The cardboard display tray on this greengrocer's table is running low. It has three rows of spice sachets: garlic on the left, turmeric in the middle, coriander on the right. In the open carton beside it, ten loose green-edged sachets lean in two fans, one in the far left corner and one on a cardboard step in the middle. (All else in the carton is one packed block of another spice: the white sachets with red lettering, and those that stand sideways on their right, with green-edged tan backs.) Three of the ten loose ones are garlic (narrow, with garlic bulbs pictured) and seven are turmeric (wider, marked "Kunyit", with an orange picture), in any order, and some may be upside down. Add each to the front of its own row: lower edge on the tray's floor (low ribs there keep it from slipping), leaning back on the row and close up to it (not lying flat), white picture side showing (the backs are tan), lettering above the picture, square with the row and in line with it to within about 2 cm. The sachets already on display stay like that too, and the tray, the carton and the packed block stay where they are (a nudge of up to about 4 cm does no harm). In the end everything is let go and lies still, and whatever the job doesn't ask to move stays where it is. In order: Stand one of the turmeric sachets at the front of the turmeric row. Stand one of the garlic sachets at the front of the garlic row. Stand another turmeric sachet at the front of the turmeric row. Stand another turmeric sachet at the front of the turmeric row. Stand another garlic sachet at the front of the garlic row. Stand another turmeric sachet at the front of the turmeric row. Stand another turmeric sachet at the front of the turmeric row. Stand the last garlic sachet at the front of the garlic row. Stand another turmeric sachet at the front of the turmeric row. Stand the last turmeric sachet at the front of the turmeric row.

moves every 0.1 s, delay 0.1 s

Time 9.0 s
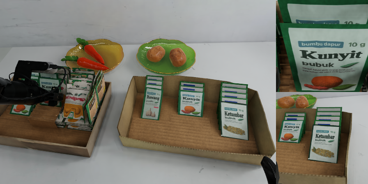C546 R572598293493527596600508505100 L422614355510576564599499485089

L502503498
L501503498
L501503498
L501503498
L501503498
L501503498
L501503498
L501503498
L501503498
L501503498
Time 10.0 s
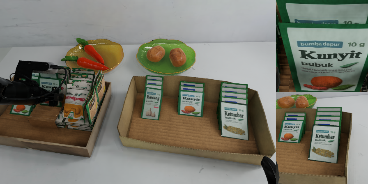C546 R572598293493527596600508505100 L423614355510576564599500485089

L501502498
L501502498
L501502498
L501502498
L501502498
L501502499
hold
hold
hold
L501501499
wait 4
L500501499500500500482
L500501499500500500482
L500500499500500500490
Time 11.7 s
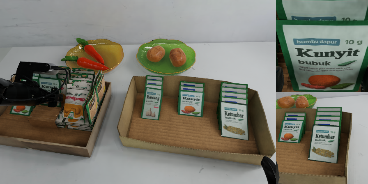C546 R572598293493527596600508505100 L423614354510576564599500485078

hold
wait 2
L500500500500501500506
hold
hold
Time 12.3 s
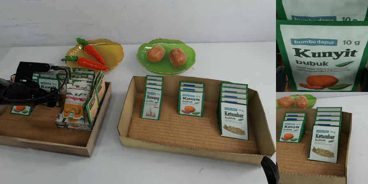C546 R572598293493527596600508505100 L423615354510576564599500485075

hold
L499489498
L499478496
L498457484
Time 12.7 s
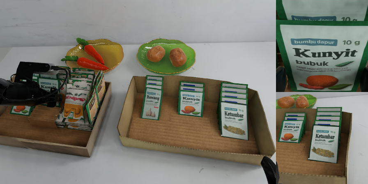C546 R572598293493527596600508505100 L423614354510576564599500485075

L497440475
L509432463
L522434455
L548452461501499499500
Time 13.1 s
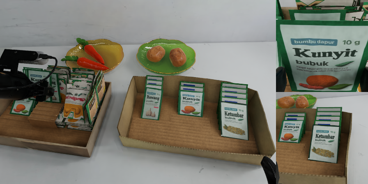C546 R572598293493527596600508505100 L425597345511576564599500484075

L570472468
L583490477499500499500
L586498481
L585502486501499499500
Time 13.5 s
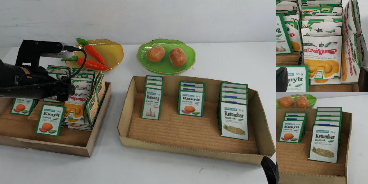C546 R572598293493527596600508505100 L448588335512577563598499482072

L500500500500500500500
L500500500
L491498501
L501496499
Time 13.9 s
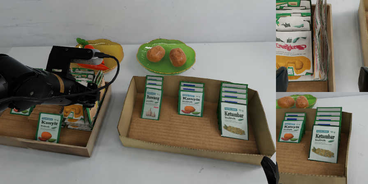C546 R572598293493527596600508505100 L459590332511578562598500482072

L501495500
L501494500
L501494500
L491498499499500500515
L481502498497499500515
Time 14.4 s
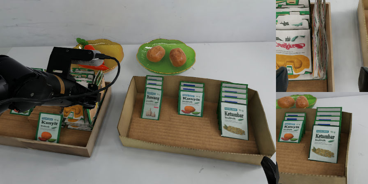C546 R572598293493527596600508505100 L459591332512578561598500481075

L464509495492499501509
L450516492488498502500
L440522489485498503500
L436526487484498503500
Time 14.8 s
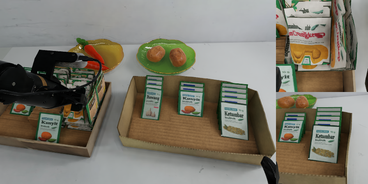C546 R572598293493527596600508505100 L447594331510584554599499484086

L444532489486498502500
L454538491489499501500
L470534495493500500500
L480527498497500500500
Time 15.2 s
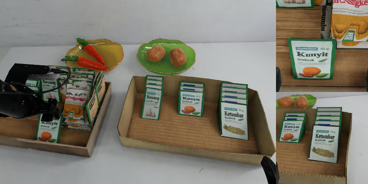C546 R572598293493527596600508505100 L430605327507591541599499485086

L490514502
L494506503
L497501503
L497500503
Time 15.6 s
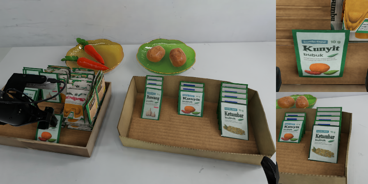C546 R572598293493527596600508505100 L427610327508592539599498485086

L497500503
L497500503
L497500503
L497500502
L497500502
L497499503
L497499502
L497500502
L498500502
L498499503
L498499502
L498499502
L498500502
L498500502
L498500502
L498499502
L498499502
L498500502
L498500502
L498500502
L498500502
L498511503
L498521505501500500500
L499533506502501501500
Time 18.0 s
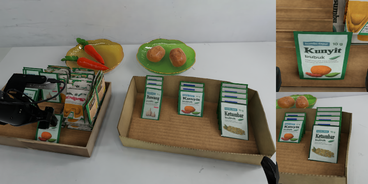C546 R572598293493527596600508505100 L427611327507591540599498485086

L499539507
L499532506
L500523505
L500511504
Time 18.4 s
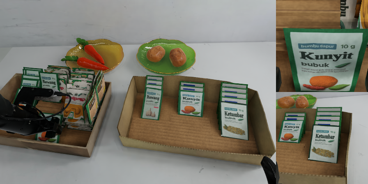C546 R572598293493527596600508505100 L426623329507591540599499485086

L501504502
hold
hold
hold
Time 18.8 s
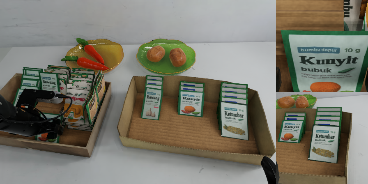C546 R572598293493527596600508505100 L426625330507591541599499485086

L501500500500500500484
L501500500500500500484
L501500500500500500491
hold
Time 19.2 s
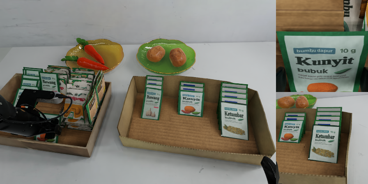C546 R572598293493527596600508505100 L426625330507591541599499485075

hold
hold
L501500500500500500506
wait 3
L501488499
L501476498
L501452496
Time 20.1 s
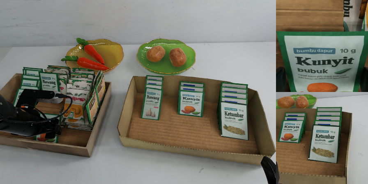C546 R572598293493527596600508505100 L426624329507591541599499486075

L501432496
L524432493504502500500
L547441488507502499500
L572462486509501498500
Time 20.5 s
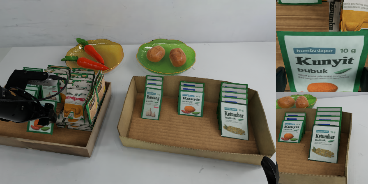C546 R572598293493527596600508505100 L431606328508590543599499484075

L583476487511501498500
L588486491511500498500
L589490495512499497500
L590493501512499497500
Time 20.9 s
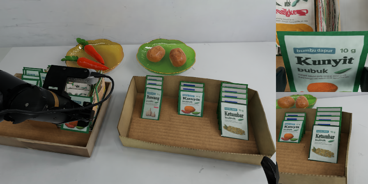C546 R572598293493527596600508505100 L459599323510585552598500481075

L592494507512499497500
L593494510512499497500
L591495510511499497500
L590496510511498498500
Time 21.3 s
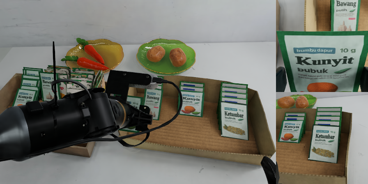C546 R572598293493527596600508505100 L491600324513578561598499479075

L589495510511498498500
L580495509510498499500
L570495509509498499500
L549495508507498500500
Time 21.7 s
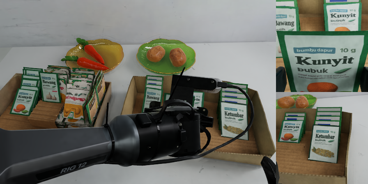C546 R572598293493527596600508505100 L522601326517571568597498478075

L533494508506498500500
L514493507504498501500
L503492506503498501500
L498492506502498501500
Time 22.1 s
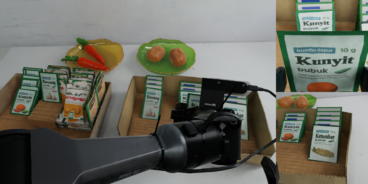C546 R572598293493527596600508505100 L535603326518568571597498477075

L497492505
L496492505
L496492505
L496492505
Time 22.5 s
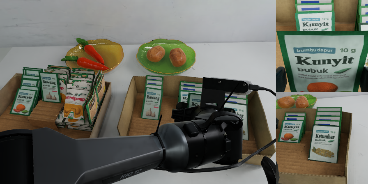C546 R572598293493527596600508505100 L535602327518568571597498478075

L496493505
L496493505
L496493505
L496493505
L496493504
L496493505
L496493505
L496493505
L495493504
L495493504
L496494504
L497494504
L497494504
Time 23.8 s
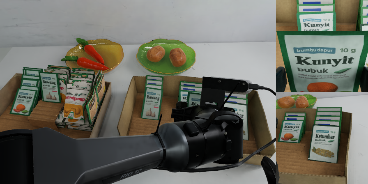C546 R572598293493527596600508505100 L535602327517568571598498479075

L497494504
L497495504
L497495504
L497494504
L497495504
L498501512500499501500
L499506520499499501500
L502517533496499502500
L502525544494498502500
L504529550493498501500
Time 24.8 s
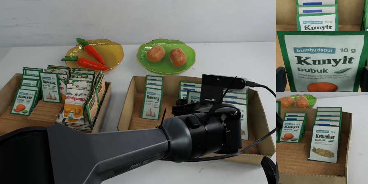C546 R572598293493527596600508505100 L535606332515570570598500479075

L505530551493499501500
L504528543494500501500
L503526535495500501500
L500520521497500500500
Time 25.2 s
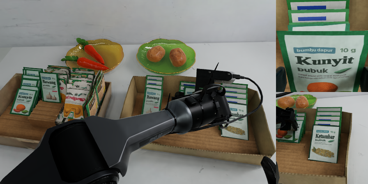C546 R572598293493527596600508505100 L537618347513576564598500480075

L498514512
L497505507
L499499506
L499497505
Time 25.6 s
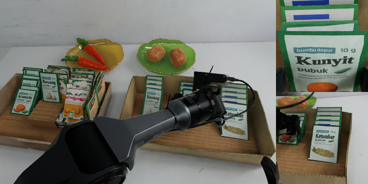C546 R572598293493527596600508505100 L537623350512577562598500480075

L498497505
L498497505
L498497505
L498497505
L498497505
L498497504
L499498503
L500498501
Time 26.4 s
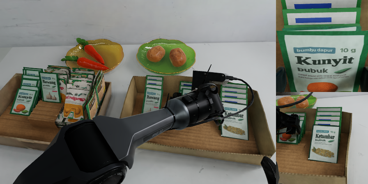C546 R572598293493527596600508505100 L537623351512577562598500481075

L501498500
L501498500
L501498500
L501498500
L501498500
L501498500
L501498500
L501498500
L501498500
L501498500
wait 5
L500500500500500500514
L500500500500500500514
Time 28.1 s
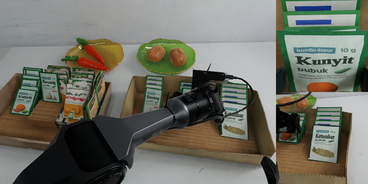C546 R572598293493527596600508505100 L537623351513577562598499481077

L500500500500500500509
hold
hold
hold
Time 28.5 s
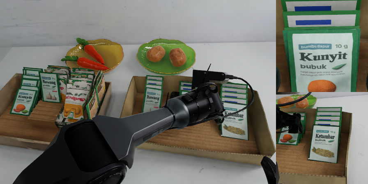C546 R572598293493527596600508505100 L537622351513577563598499481088

L499490494
L499480488
L490461478
L482448468
L462445464
L446448464
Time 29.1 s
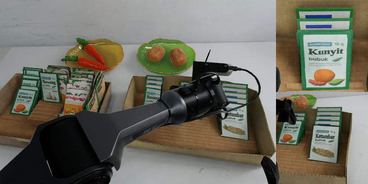C546 R572598293493527596600508505100 L534609346514576563598498481088

L426465473499499502500
L416479481
L408489489501499501500
L405493492
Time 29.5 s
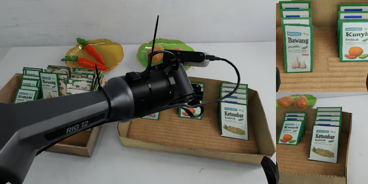C546 R572598293493527596600508505100 L511596337513577562598498482088

L406494491501499501500
L407493491
L408495492
L408497494501500501500
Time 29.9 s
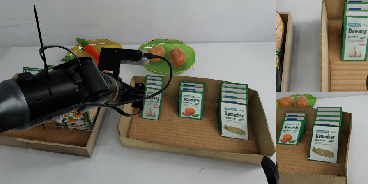C546 R572598293493527596600508505100 L479592335511576564599499484088

L409499499
L410500503
L413505513502501500500
L417510520
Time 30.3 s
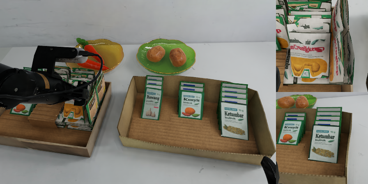C546 R572598293493527596600508505100 L447591335510577563599499485088

L434518531
L449527539
L469524536
L481519529501500500500
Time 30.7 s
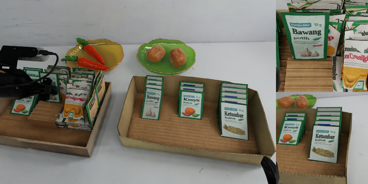C546 R572598293493527596600508505100 L426596345513576564599498483088

L490511517
L495506509
L497503503
L498503502
